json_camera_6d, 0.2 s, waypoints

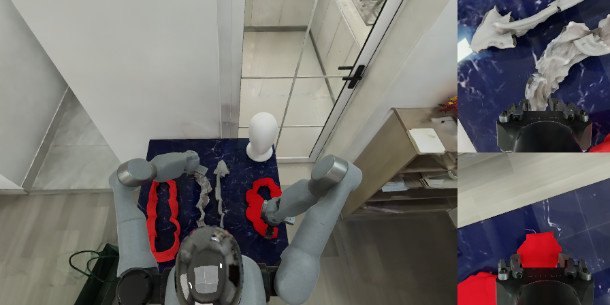R 207 401 1307, 3 56 82, -29 79 -53, 66. L -193 123 1476, -1 27 96, -40 88 -25, 37. Camera 1344, 0 -55 -84
{"right": {"position": [0.207, 0.401, 1.307], "rotation": [0.956, 0.226, -0.186, -0.292, 0.794, -0.534], "gripper": 0.066}, "left": {"position": [-0.193, 0.123, 1.476], "rotation": [0.916, 0.388, -0.096, -0.400, 0.882, -0.249], "gripper": 0.037}}

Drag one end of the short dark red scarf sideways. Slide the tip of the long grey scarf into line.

{"right": {"position": [0.200, 0.420, 1.294], "rotation": [0.835, 0.427, -0.347, -0.549, 0.688, -0.474], "gripper": 0.026}, "left": {"position": [-0.183, 0.115, 1.481], "rotation": [0.787, 0.590, -0.181, -0.617, 0.763, -0.192], "gripper": 0.000}}
